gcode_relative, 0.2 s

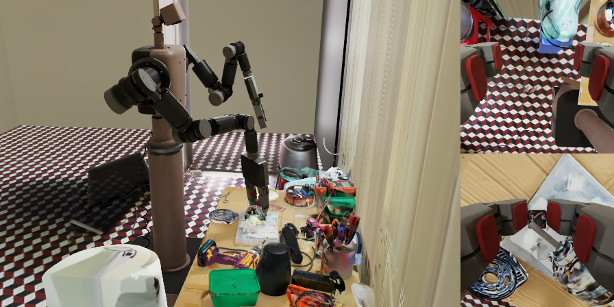R 437 -101 33, 12 8 -99, 58 -82 1, 25. L 431 413 288, 32 -1 -95, -1 -100 0, 106. Camera 484 -1778 915, -10 93 -34, 99 10 0

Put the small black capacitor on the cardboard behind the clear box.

T1 G91 G1 X-0.4 Y-0.6 Z-3.0 A0.0 B0.0 C0.0 S24.3
